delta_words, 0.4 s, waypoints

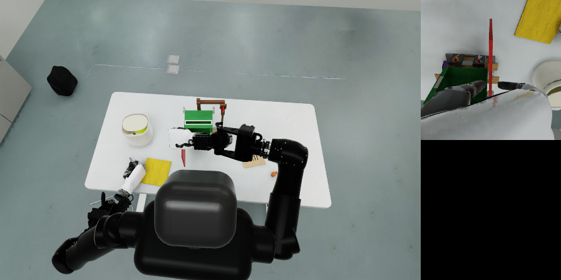R -128 914 469, -2 95 31, -100 0 -6, 17, tips -25 138 199, -32 174 214, -39 127 163, -60 130 156, -82 134 150. L -389 1122 448, -44 56 70, 85 1 52, 44, tips 28 109 189, 29 188 199, 37 127 148, 58 132 141, 79 136 135. Camera 1099, -1 88 47, 100 1 0

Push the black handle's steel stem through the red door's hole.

R down 1 away 1 tipaway 0 open 5t500501500i500500500r500500500 L left 2 down 3 away 5 tipaway 0 open 5t500501500i500499500
